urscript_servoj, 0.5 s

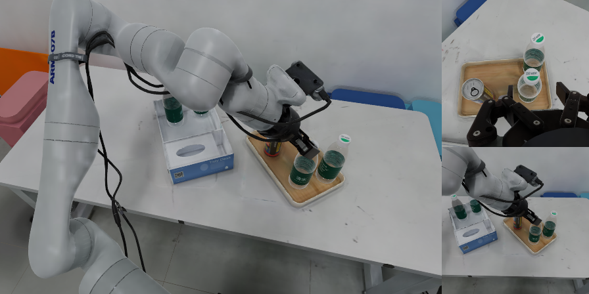R joints 46 66 194 -112 -83 -84 66, 479 -132 236, 57 -31 -76, -48 -88 -1, 67. Camera 17 -214 767, 50 35 -80, 56 -83 -1
servoj([0.8083, 1.1468, 3.3806, -1.9578, -1.4452, -1.4635, 1.1547])
rq_move(54)

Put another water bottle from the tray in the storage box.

servoj([0.7872, 1.1620, 3.3650, -1.9574, -1.4730, -1.4495, 1.1634])
rq_move(55)
